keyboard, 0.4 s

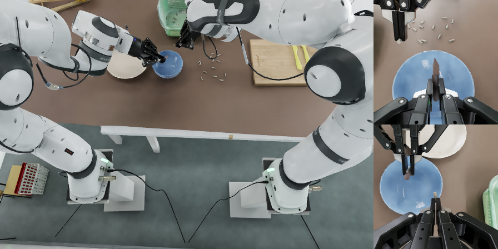R -32 805 673, -55 83 5, -6 -10 99, 4. L -105 835 621, 76 65 3, 4 0 -100, 11. Camera 923, 0 93 37, 100 0 0

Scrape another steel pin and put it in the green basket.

R> d17 r4 w44 i2 q1 l1 x4 L> s1 x11
